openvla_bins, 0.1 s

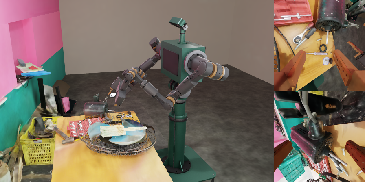R -187 46 2136, -66 72 21, 75 64 17, 72. L -145 77 1936, -35 60 72, 2 -76 65, 37. Camera 911, 0 -94 -34

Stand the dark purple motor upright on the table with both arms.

126 131 127 139 132 139 255 123 128 147 136 131 133 124
